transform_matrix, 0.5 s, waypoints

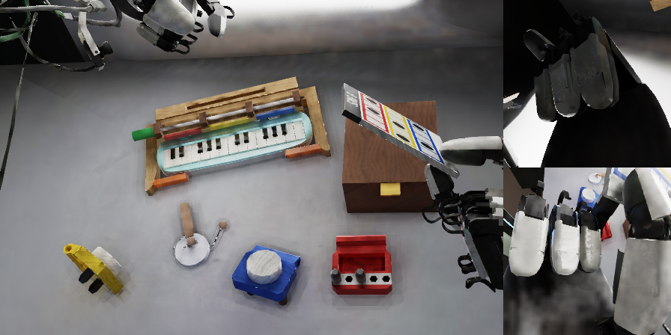R 355 -213 255, 72 69 -4, 54 -53 66, 5, tips 40 89 65, 42 58 71, 22 76 5, 36 77 -8, 48 76 -26. L 522 57 283, -36 -92 17, 60 -37 -71, 34, tips 37 -96 65, 37 -36 68, 23 -70 6, 37 -68 -8, 51 -65 -21. Camera 6 -211 719, 56 29 -77, 20 -96 -22
right matrix: -0.432 0.539 0.723 0.355 0.494 -0.529 0.690 -0.213 0.754 0.656 -0.038 0.255; gripper: 0.005; thumb: 0.040 0.089 0.065; index: 0.042 0.058 0.071; middle: 0.022 0.076 0.005; ring: 0.036 0.077 -0.008; little: 0.048 0.076 -0.026
left matrix: -0.716 0.600 -0.357 0.522 0.150 -0.367 -0.918 0.057 -0.682 -0.711 0.173 0.283; gripper: 0.034; thumb: 0.037 -0.096 0.065; index: 0.037 -0.036 0.068; middle: 0.023 -0.070 0.006; ring: 0.037 -0.068 -0.008; little: 0.051 -0.065 -0.021

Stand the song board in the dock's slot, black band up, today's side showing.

right matrix: -0.046 0.678 0.733 0.391 0.144 -0.722 0.677 -0.070 0.989 0.137 -0.064 0.246; gripper: 0.000
left matrix: -0.256 0.720 -0.645 0.519 0.394 -0.531 -0.750 0.076 -0.883 -0.446 -0.148 0.280; gripper: 0.032; index: 0.037 -0.037 0.068
